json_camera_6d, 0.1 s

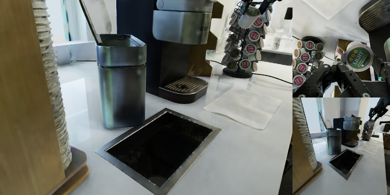R 300 -247 549, -4 49 87, -100 2 -6, 49. Camera 297, 4 -91 -42
{"arm": {"position": [0.300, -0.247, 0.549], "rotation": [0.048, 0.873, -0.486, -0.998, 0.021, -0.061], "gripper": 0.049}}

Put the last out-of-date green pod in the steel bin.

{"arm": {"position": [0.257, -0.221, 0.492], "rotation": [0.305, 0.813, -0.497, -0.925, 0.128, -0.359], "gripper": 0.039}}
